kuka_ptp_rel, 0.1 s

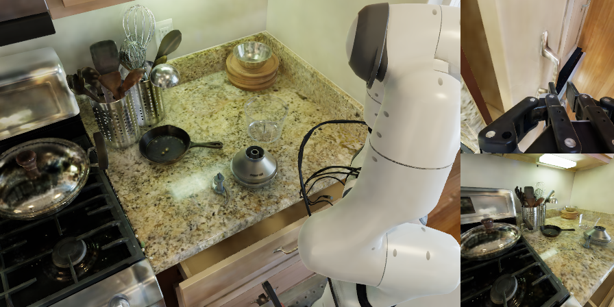R joints -39 17 -5 -169 98 139 115, 214 -73 -83, 43 43 -79, -86 -6 -51, 19. Camera -168 362 859, 61 -32 -72, -47 -88 0

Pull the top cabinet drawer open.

PTP_REL {A1 -0.35, A2 -2.45, A3 -0.71, A4 0.43, A5 -5.29, A6 -0.09, A7 5.06}
GRIP(44.9)
